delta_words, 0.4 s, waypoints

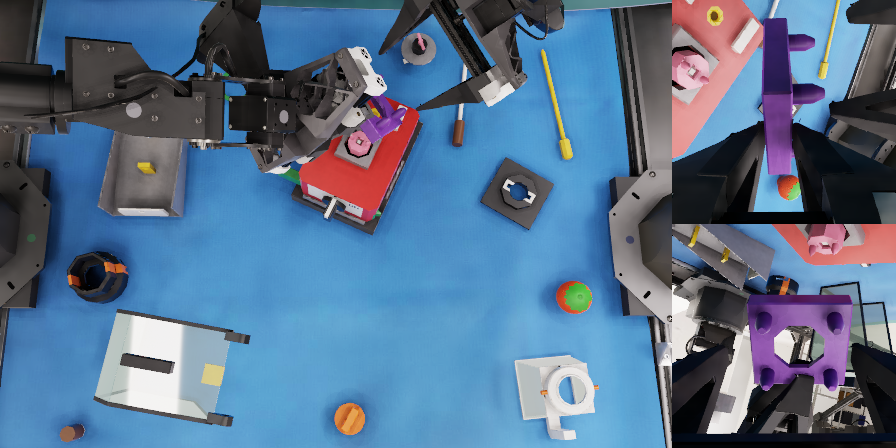R 85 582 297, -69 67 -28, 56 24 -79, 67. L 31 579 250, 60 73 33, 67 -68 30, 13. Camera 790, 1 97 22, 100 -1 0

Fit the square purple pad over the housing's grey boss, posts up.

R left 11 down 17 near 9 ccw 1 tipright 1 open 1 L tipaway 0 close 13
